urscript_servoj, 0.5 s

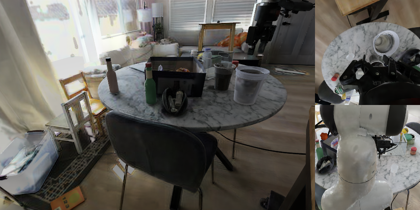R joints -5 -13 -22 -148 -4 139 -5, 395 -195 191, 3 1 -100, 34 94 2, 68. Camera 271 570 332, 58 -65 -49, -76 -64 -4
servoj([-0.0914, -0.2200, -0.3810, -2.5757, -0.0735, 2.4196, -0.0802])
rq_move(58)

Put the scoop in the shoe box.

servoj([-0.1380, 0.0043, -0.4795, -2.3441, 0.0121, 2.3664, -0.2955])
rq_move(59)
